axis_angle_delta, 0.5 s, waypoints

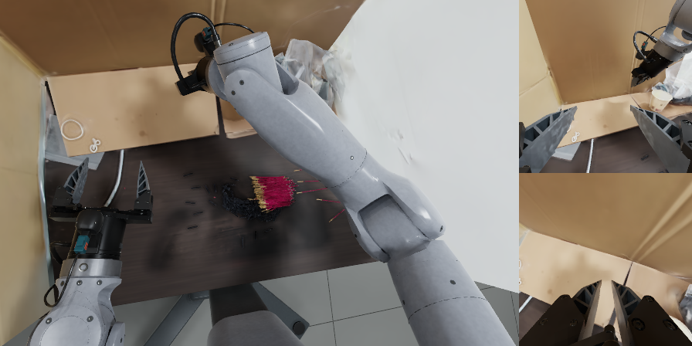R 546 42 128, 42 23 -88, 40 -91 -4, 14. L 351 202 196, 95 -13 -29, -14 -99 -1, 83. Camera 271 68 713, 9 -22 -97, -10 -97 21

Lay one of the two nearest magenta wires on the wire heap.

right position: -5.8 -0.4 -3.3; rotation: -0.53 0.65 0.54 21.9
